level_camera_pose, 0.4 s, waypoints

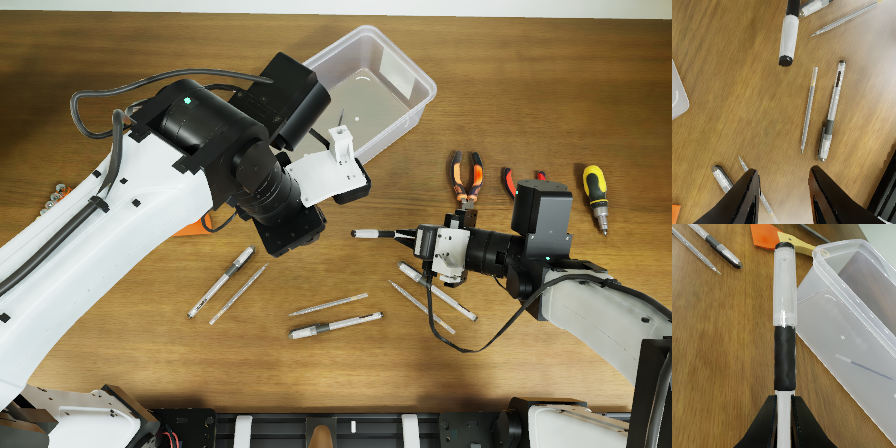R 108 644 227, -85 41 33, 12 -47 87, 9. L -30 546 202, 30 95 1, 43 -12 -89, 26. Camera 747, 1 93 36, 100 -1 0
R527661307415541533512453587009 L493637301530595501543488411026

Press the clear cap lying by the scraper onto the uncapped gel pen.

R531667324439579504471473592000 L484637299523597509535500406026
